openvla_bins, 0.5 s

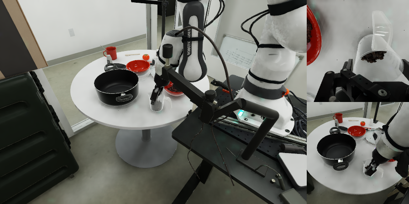R 15 -17 834, -20 69 70, -37 61 -70, 88. Camera 597, 0 -76 -65

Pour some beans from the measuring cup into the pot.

128 128 128 128 128 128 255
